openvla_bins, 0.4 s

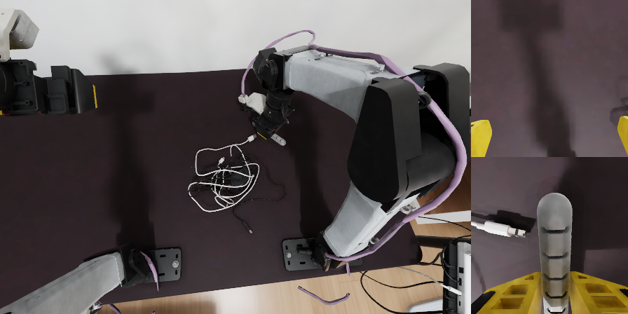R 101 -81 590, -1 40 92, 66 -69 31, 18. L -292 -90 308, -7 -7 100, 100 -7 6, 94. Camera 553, 3 -38 -93

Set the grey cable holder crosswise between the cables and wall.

128 128 128 128 128 128 30 128 128 128 128 128 128 255
